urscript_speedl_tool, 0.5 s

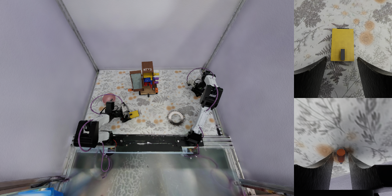R 461 942 596, -18 98 9, 48 0 88, 36. L -168 931 385, 84 47 27, 31 -2 -95, 71. Camera 957, -2 86 51, 100 2 0

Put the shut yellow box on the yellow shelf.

speedl(in_tool([0.000, 0.001, 0.000, -0.01, 0.00, 0.02]), a=5) # right
rq_move(255) # right
speedl(in_tool([0.000, 0.000, -0.001, 0.02, 0.00, 0.00]), a=5) # left
rq_move(168) # left
